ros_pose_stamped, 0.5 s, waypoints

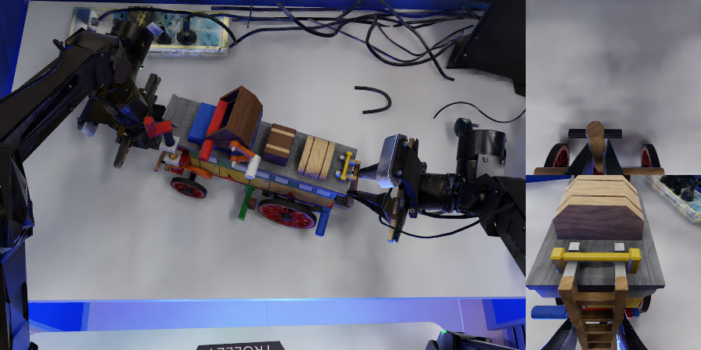R 278 -187 128, 29 85 -44, 94 -33 -1, 31. L 388 133 49, -9 -24 -97, 94 -33 0, 10. Camera -4 10 856, 38 -7 -92, -4 -100 6
right_pose: {position: {x: 0.2778, y: -0.1870, z: 0.1278}, orientation: {x: -0.693, y: -0.489, z: -0.430, w: 0.309}}
right_gripper: {position: 0.0314}
left_pose: {position: {x: 0.3881, y: 0.1325, z: 0.0488}, orientation: {x: 0.809, y: 0.573, z: -0.106, w: 0.073}}
left_gripper: {position: 0.0099}

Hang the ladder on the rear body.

right_pose: {position: {x: 0.2802, y: -0.1815, z: 0.1241}, orientation: {x: -0.661, y: -0.465, z: -0.477, w: 0.345}}
right_gripper: {position: 0.0000}
left_pose: {position: {x: 0.3882, y: 0.1326, z: 0.0488}, orientation: {x: 0.810, y: 0.573, z: -0.106, w: 0.074}}
left_gripper: {position: 0.0000}
